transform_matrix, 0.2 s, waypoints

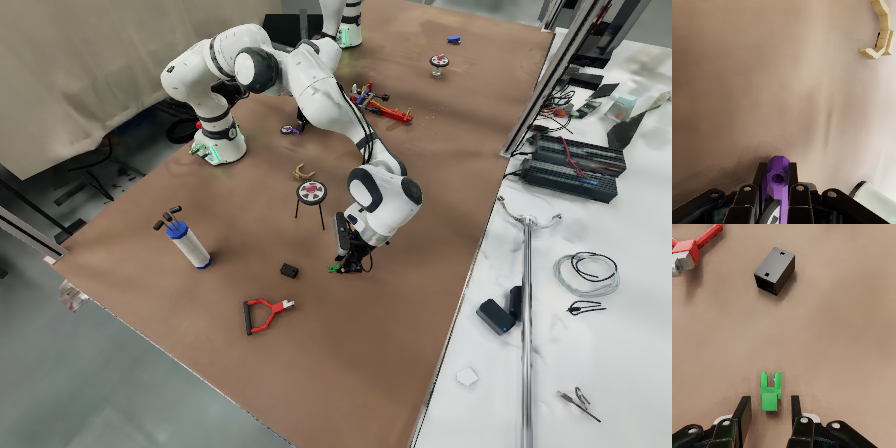R 648 -758 23, -37 -30 -88, -60 80 -2, 37. L 192 -282 25, -8 -71 -70, 7 -71 70, 20. Camera 855 -1124 852, -29 49 -82, 87 49 -2
right matrix: -0.707 -0.601 -0.372 0.648 -0.522 0.799 -0.299 -0.758 0.477 -0.017 -0.879 0.023; gripper: 0.037
left matrix: 0.994 0.066 -0.084 0.192 -0.012 -0.708 -0.706 -0.282 -0.106 0.703 -0.703 0.025; gripper: 0.020

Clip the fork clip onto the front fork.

right matrix: -0.709 -0.600 -0.370 0.646 -0.522 0.800 -0.296 -0.761 0.474 -0.017 -0.881 0.018; gripper: 0.038
left matrix: 0.994 0.066 -0.083 0.192 -0.012 -0.708 -0.706 -0.282 -0.106 0.703 -0.703 0.025; gripper: 0.000
